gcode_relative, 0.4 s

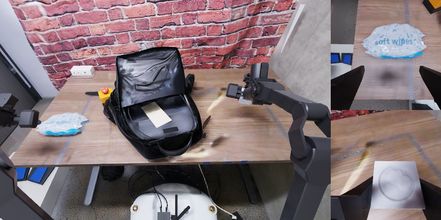R 567 -347 137, 70 -25 -67, -33 -95 1, 49. L 385 573 162, 52 0 -85, 1 -100 0, 86. Camera 0 30 625, 70 1 -72, 0 -100 -1

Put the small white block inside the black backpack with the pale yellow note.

T1 G91 G1 X-36.1 Y88.0 Z35.1 A0.3 B0.8 C20.9 S42.1
